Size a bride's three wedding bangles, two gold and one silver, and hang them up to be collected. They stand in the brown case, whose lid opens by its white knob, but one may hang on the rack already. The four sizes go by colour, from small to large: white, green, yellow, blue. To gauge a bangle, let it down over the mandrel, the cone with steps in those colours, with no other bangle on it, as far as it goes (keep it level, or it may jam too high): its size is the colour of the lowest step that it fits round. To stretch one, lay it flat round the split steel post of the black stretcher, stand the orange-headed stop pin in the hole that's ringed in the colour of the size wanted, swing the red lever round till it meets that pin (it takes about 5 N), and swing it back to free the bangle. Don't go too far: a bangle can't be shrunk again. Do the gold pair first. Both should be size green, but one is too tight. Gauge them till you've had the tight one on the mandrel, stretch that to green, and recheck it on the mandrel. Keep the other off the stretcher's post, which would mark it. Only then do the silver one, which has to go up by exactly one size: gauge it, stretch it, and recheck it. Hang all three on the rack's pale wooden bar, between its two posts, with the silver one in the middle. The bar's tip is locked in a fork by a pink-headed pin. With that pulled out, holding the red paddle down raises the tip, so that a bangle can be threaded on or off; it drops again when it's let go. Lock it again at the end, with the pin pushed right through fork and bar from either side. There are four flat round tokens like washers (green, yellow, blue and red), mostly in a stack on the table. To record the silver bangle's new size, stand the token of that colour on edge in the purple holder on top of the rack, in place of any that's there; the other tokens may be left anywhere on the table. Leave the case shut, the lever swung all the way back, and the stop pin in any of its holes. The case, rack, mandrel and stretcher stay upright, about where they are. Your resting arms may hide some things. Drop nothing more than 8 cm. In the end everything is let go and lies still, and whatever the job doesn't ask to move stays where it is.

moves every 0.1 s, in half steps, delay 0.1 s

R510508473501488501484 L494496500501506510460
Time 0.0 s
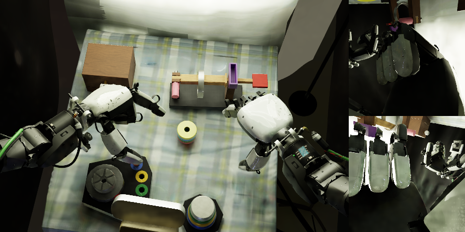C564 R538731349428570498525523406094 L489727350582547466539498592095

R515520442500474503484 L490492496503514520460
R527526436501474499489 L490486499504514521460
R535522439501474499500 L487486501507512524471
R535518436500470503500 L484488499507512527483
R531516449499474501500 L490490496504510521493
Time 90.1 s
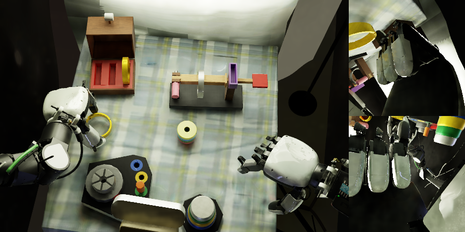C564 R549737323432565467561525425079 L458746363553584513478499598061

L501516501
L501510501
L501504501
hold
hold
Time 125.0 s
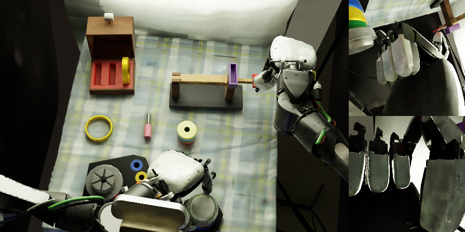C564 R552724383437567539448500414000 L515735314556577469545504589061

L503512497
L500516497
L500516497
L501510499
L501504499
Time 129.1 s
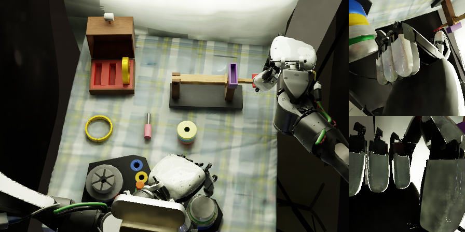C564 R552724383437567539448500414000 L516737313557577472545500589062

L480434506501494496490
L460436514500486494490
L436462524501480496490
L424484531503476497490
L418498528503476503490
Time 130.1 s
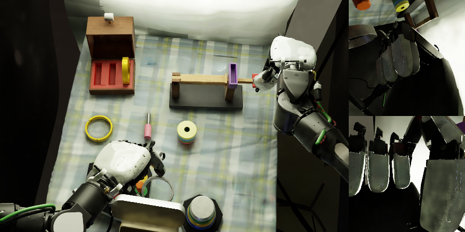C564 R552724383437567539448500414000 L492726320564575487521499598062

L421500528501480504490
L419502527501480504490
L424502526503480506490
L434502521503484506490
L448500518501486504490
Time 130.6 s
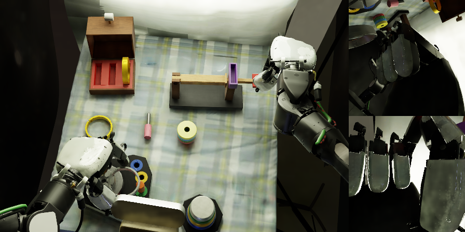C564 R552724383437567539448500414000 L475727325565576497505500600062

L465500513500492503490
L476506510501494501490
L477512509501494501490
L480514509
L484510507501496501490
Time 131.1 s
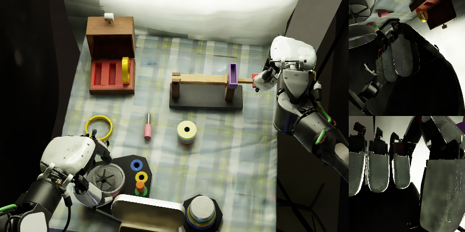C564 R552724383437567539448500414000 L468729326564577501498500600062

L486510506
L490510504501496499490
L487510504
L490508504500496500490
L493506504
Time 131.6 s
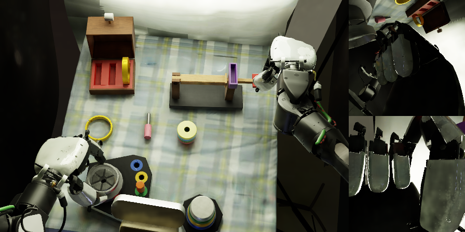C564 R552724383437567539448500414000 L465731327564577503495500600062

L499502504
hold
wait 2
L500502503499500499490
L500506503496500496490
L500506500
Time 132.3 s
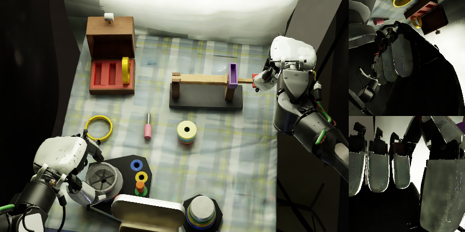C564 R552724383437567539448500414000 L464732328564577504494500600062

L500506500
L501508499
L501510499
L501510499
L500510500
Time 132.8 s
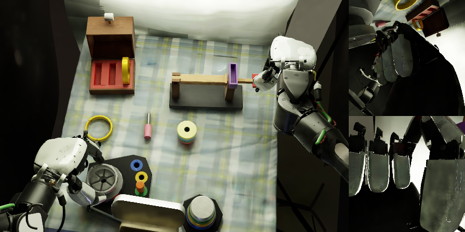C564 R552724383437567539448500414000 L464734328564576502494502600062

L501512501
L501514501
L503516500
L501514499
L501508499499500499504
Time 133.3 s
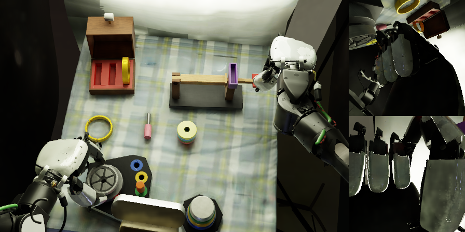C564 R552724383437567539448500414000 L464736328564576502494502600062

hold
hold
hold
hold
L500500500500502500521
L500500500500502500521
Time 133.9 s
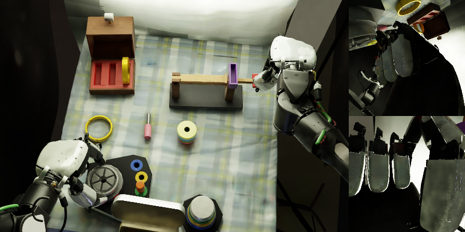C564 R552724383437567539448500414000 L464737328565576502494502600062

L500500500500500500514
L500500500500500500509
L500500500500500500507
L500500500500500500506
L500500500500500500505
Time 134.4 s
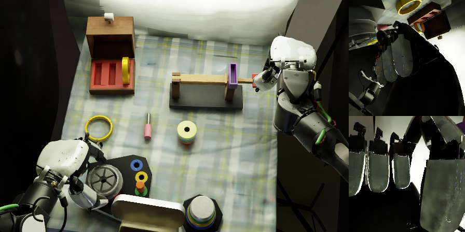C564 R552724383437567539448500414000 L464737328565576502495502600072

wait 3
L504478499501502504500
L508456497503504508500
L528456494508512514500
L544470493511520523500
L561482484509524523500
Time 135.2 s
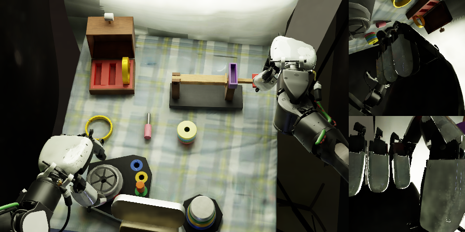C564 R552724383437567539448500414000 L465732328554584502500497600073

L576484480506526520500
L581484479506528520500
L585482480506530520500
L582482480504530521500
L576484483504528518500
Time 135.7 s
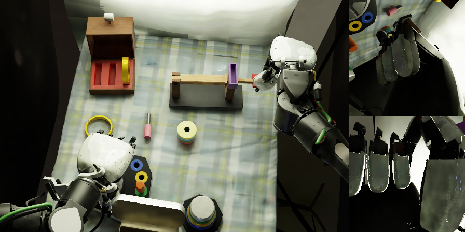C564 R552724383437567539448500414000 L477730325529596498524495597073

L557488489503518508500
L544492490501516513500
L535494490503518520500
L537492494503516514500
L525502494501512507500
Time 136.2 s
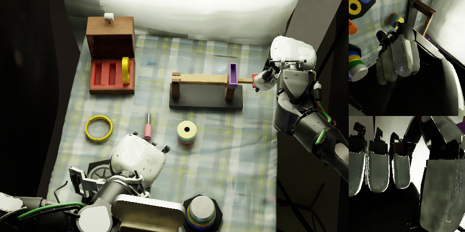C564 R552724383437567539448500414000 L487728323512599497540498592073

L511512500500506503500
L501516501500502503500
L499518501500502506500
L500516500500504506500
L500516500501504504500
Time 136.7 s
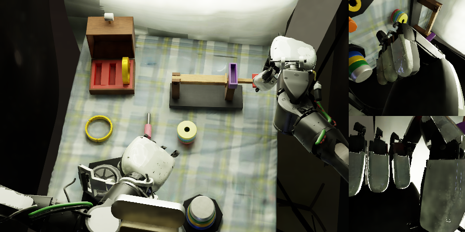C564 R552724383437567539448500414000 L489730323508600497544499590073

L500510500
L500506497
hold
hold
hold
L497510503500500500461
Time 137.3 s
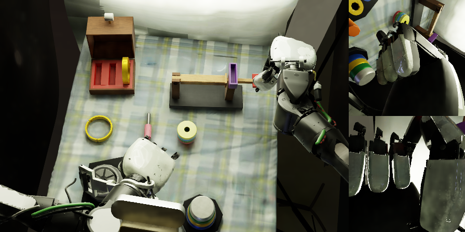C564 R552724383437567539448500414000 L488732323506600498545499589073

L493516504497500500461
L492518503497500500474
L492514506500500500490
L489514506
L489514506
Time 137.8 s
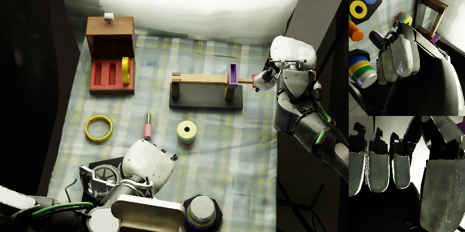C564 R552724383437567539448500414000 L488735323507600497546500589039

L489514506
L489512506
L492506503
L494502503
hold
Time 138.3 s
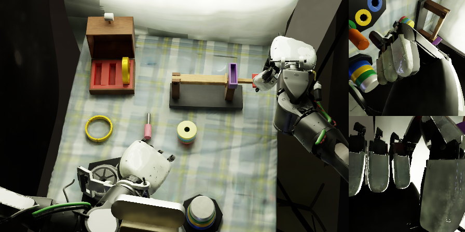C564 R552724383437567539448500414000 L487737324506600497546500589039

hold
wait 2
L499500501500500500463
L499500501500500500463
L500500500500500500478
L500500500500500500489
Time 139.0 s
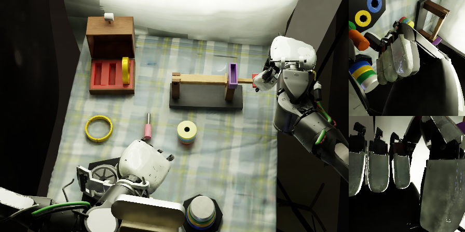C564 R552724383437567539448500414000 L486737324506600497546500589016

L500500500500500500489
L500500500500500500489
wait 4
L500486500
L501470499
L501458501
L503456500
L503462506
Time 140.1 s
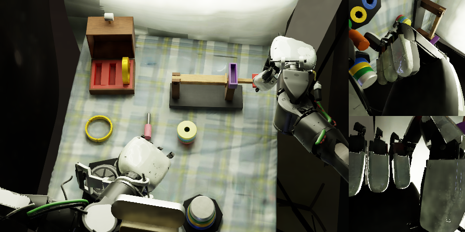C564 R552724383437567539448500414000 L486733324506600496546501589016

L503468511
L501478524501500496490
L501486530501500493490
L497494525
L494498523
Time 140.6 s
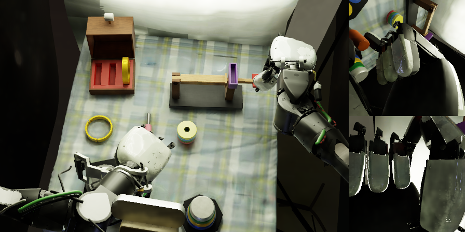C564 R552724383437567539448500414000 L487727328508600497546499589016

L497500520
L500500520
L500498514500500497490
L501504507
L500510500
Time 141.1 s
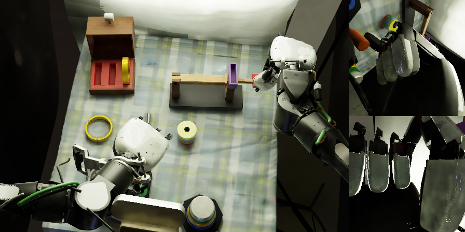C564 R552724383437567539448500414000 L486728331509599497546499589016

L499516499
L500510497
L501504499
L504500499
L504500499
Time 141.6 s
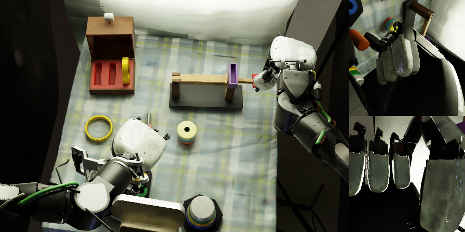C564 R552724383437567539448500414000 L485729332509599497545499589016

L504500499
L504500499
L504500499
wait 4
L499502499
L500504497504500499490
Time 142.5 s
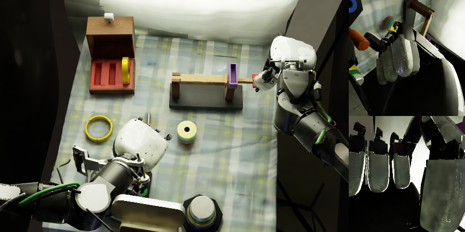C564 R552724383437567539448500414000 L486729332510599497545498589016

L499508499
L497510497
L497510497
L500510500
L500512500
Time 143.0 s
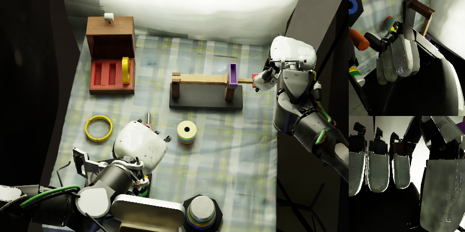C564 R552724383437567539448500414000 L486731332511599499546496589016

L500514500
L499516499
L500516500
L500516500
L500510500
